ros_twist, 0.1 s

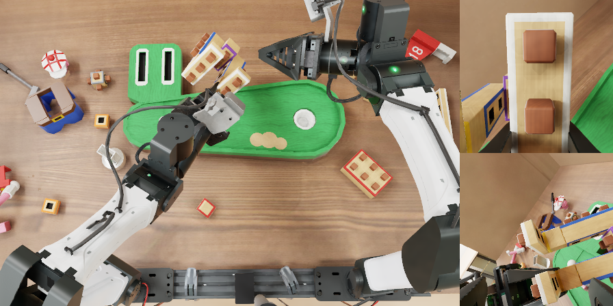R 391 -47 307, 25 94 -25, 57 -35 -74, 70. L 362 43 207, 85 -45 -26, -52 -71 -47, 31. Camera 32 22 907, 28 1 -96, -1 -100 -1

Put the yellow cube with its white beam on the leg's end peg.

right_twist: {linear: {x: -0.022, y: -0.023, z: -0.018}, angular: {x: -0.15, y: 0.80, z: -0.16}}
right_gripper: {position: 0.071}
left_twist: {linear: {x: -0.027, y: 0.004, z: -0.021}, angular: {x: 0.11, y: -0.54, z: -0.28}}
left_gripper: {position: 0.019}
